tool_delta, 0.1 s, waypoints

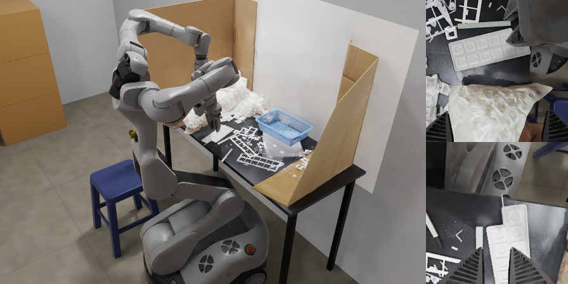R 9 1149 1807, 15 98 15, -70 0 71, 34. L -57 1051 1931, 0 100 0, -76 0 -65, 119. Base. Camera 1226, 0 56 83, 100 0 0

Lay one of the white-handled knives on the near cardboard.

R501500500500500501501 L500500500501500500499 B519503494
